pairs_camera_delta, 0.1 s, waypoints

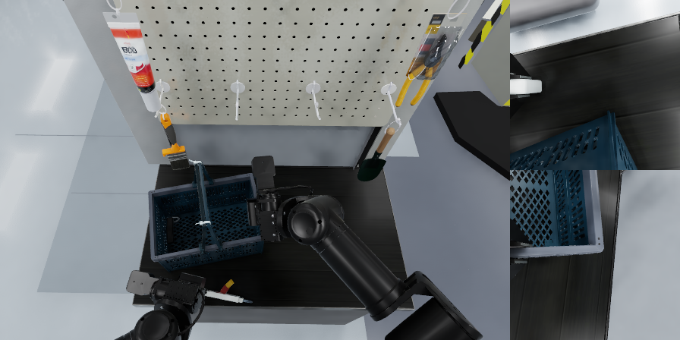R 8 94 881, -11 0 99, 98 -17 11, 10. L -157 325 881, 5 31 95, 18 -94 29, 14. Camera 950, 0 -52 -86

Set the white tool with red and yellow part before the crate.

R: position x=+0 y=+0 z=+0 rotation rx=-0.1 ry=+0.2 rz=-0.1 grip=-10 | L: position x=+2 y=+1 z=+0 rotation rx=-0.2 ry=+0.0 rz=-0.2 grip=+26
